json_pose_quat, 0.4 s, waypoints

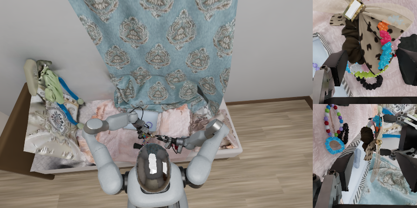R 391 -38 136, 37 89 -25, 9 23 97, 59. L 422 59 108, -26 -31 -91, -81 59 3, 66. Camera -99 -12 1493, 53 -3 -85, -8 -100 -1
{"right": {"position": [0.391, -0.038, 0.136], "rotation": [0.122, 0.152, 0.776, 0.600], "gripper": 0.059}, "left": {"position": [0.422, 0.059, 0.108], "rotation": [0.190, 0.447, -0.871, 0.079], "gripper": 0.066}}

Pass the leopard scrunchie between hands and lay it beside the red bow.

{"right": {"position": [0.408, 0.016, 0.122], "rotation": [0.122, 0.149, 0.775, 0.602], "gripper": 0.060}, "left": {"rotation": [0.190, 0.447, -0.870, 0.079], "gripper": 0.058}}
